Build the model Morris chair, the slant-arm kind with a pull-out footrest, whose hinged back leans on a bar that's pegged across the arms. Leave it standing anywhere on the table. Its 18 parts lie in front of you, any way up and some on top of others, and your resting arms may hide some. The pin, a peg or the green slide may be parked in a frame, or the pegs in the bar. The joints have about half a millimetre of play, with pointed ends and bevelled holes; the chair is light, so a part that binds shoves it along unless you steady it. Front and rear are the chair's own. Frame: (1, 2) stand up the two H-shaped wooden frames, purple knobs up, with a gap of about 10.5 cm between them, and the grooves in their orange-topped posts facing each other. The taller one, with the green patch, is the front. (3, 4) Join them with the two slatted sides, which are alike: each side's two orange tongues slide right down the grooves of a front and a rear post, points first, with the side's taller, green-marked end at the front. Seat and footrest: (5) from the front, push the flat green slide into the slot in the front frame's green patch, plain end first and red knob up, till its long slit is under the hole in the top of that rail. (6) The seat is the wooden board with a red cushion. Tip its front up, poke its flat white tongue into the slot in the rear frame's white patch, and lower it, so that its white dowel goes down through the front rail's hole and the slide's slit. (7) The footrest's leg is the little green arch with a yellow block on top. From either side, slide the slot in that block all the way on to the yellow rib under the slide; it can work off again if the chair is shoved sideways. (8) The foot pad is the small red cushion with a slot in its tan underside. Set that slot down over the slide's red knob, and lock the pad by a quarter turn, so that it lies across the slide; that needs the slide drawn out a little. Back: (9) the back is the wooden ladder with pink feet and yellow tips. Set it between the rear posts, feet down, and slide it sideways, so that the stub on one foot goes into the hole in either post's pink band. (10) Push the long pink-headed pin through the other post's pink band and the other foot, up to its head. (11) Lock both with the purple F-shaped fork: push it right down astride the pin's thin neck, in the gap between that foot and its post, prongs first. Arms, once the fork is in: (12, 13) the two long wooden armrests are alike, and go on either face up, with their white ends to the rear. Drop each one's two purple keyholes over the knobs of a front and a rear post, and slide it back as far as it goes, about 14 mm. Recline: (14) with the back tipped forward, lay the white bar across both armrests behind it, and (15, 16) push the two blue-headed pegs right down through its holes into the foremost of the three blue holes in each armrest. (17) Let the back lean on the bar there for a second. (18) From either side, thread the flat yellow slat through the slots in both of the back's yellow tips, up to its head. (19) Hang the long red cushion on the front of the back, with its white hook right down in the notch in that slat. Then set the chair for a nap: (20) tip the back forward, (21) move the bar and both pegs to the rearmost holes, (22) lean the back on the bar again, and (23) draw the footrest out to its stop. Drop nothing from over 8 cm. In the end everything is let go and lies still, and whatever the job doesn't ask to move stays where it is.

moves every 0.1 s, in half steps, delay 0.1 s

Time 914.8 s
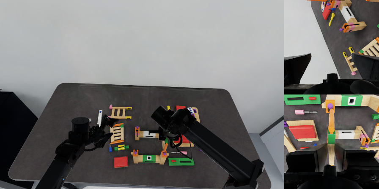C549 R532669327503597526400502504012 L470662338558554561459584464086

R503502503 L448500536490482508500
R503502503 L447504539491482510500
R505502502 L443504545489480511500
R505502502 L445506544491480510500
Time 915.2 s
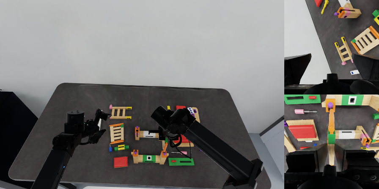C549 R532669328503597526400502503012 L460664345547563562461578451086

R503502503 L447510545491480510500
R505502502 L445512551491480510500
R505502502 L447512550491482510500
R503502503 L465504531494488507500
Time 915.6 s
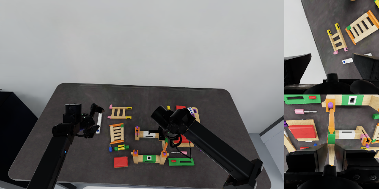C549 R532669328503597526400502503012 L450668354535571561464570438086

R504502500 L475504528498490505500
R504502500 L478506531500492504500
R503502503 L476508531500492504500
R503500503 L481502527502492506500
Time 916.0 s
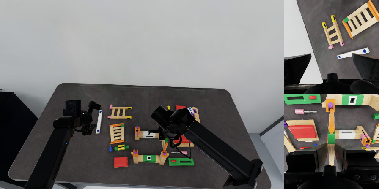C549 R532669328503597526400503503012 L445672358530576558467566432086

R504500500 L485498526502494506500
R504502500 L486496523502494504500
R504502500 L489496520
R505502502 L488498518503496503500
